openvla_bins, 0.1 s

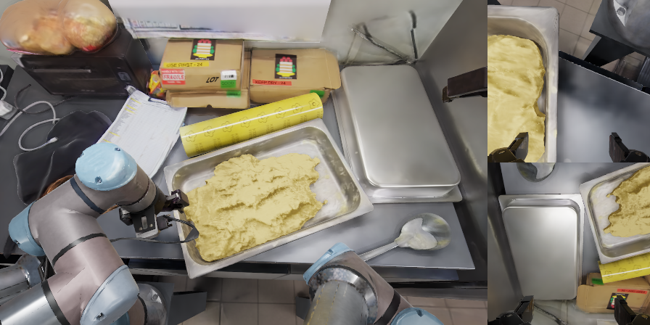R 370 -110 413, 4 -5 100, -100 1 4, 87. L -209 139 673, 3 43 90, -95 30 -12, 88. Camera 769, -3 -44 -90

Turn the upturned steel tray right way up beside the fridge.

128 128 128 128 128 128 254 128 128 129 128 128 128 255
